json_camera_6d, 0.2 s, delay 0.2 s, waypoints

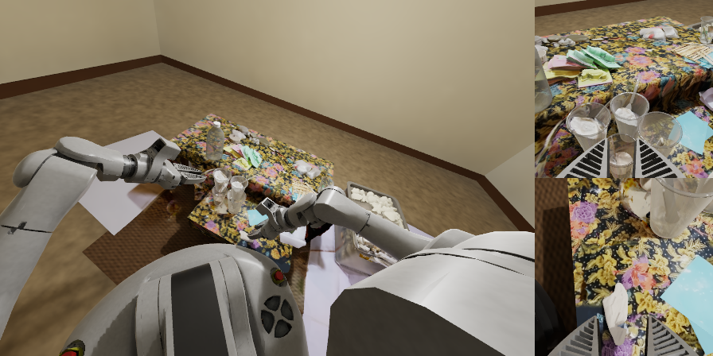R -57 227 769, -55 41 73, 53 -50 68, 44. L -247 -8 673, 41 8 91, 69 61 -37, 22. Base. Head -26 48. Camera 767, 24 -69 -68
{"right": {"position": [-0.057, 0.227, 0.769], "rotation": [-0.645, -0.762, -0.062, 0.528, -0.502, 0.685], "gripper": 0.044}, "left": {"position": [-0.247, -0.008, 0.673], "rotation": [0.588, -0.784, -0.198, 0.695, 0.615, -0.373], "gripper": 0.022}, "base": [0.000, 0.000, 0.000], "head": [-0.455, 0.831]}

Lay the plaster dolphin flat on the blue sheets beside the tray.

{"right": {"position": [-0.068, 0.232, 0.769], "rotation": [-0.637, -0.767, -0.080, 0.524, -0.506, 0.685], "gripper": 0.045}, "left": {"position": [-0.247, -0.008, 0.673], "rotation": [0.590, -0.782, -0.201, 0.693, 0.618, -0.373], "gripper": 0.024}, "base": [0.000, 0.000, -0.001], "head": [-0.455, 0.831]}
